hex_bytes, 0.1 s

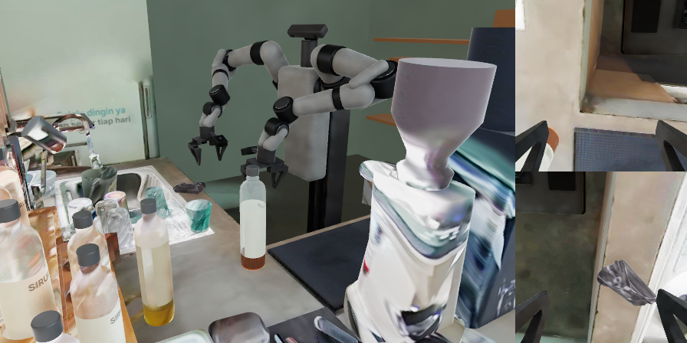R -184 469 1412, 3 100 -3, -80 1 -60, 89. L 16 462 1123, -9 99 6, 82 4 57, 89. Camera 618, 0 34 94, 100 0 0

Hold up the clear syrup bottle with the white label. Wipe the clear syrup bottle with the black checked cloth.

7AE84082681D84B75803478382C7D685F904773024
